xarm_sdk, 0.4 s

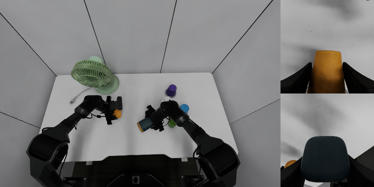R 314 -88 115, 0 31 -95, -88 -46 -15, 60. L 376 115 87, 9 -31 -95, -99 -10 -7, 60. Camera 79 -19 885, 47 -2 -88, -1 -100 2
right.set_servo_cartesian([313.6, -88.3, 115.3, -170.9, 15.6, -60.0])
right.set_gripper_position(508)
left.set_servo_cartesian([375.6, 115.4, 87.2, -176.1, -18.4, -85.4])
left.set_gripper_position(512)

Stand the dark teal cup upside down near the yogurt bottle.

right.set_servo_cartesian([368.9, -97.1, 129.4, -169.8, -3.5, -52.9])
right.set_gripper_position(488)
left.set_servo_cartesian([333.1, 63.9, 87.6, -176.9, -18.3, -78.2])
left.set_gripper_position(495)
